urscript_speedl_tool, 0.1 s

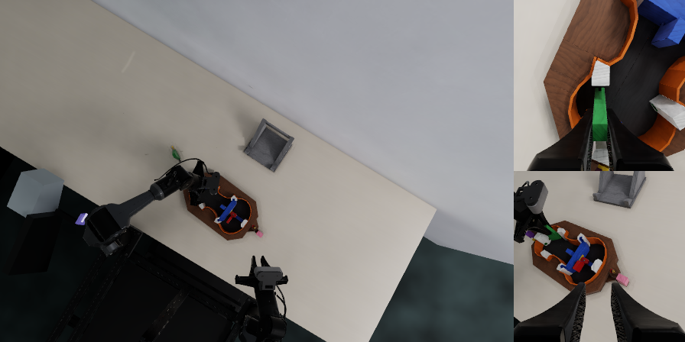R -1 1070 -201, -16 72 67, 96 28 -7, 24. L -210 1250 49, 18 98 -7, -15 -4 -99, 11. Camera 1314, -1 100 8, 100 1 0

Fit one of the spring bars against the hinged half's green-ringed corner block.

speedl(in_tool([0.000, 0.000, 0.000, 0.00, 0.00, 0.00]), a=5) # right
rq_move(193) # right
speedl(in_tool([0.004, 0.002, 0.004, 0.01, -0.11, 0.00]), a=5) # left
rq_move(255) # left
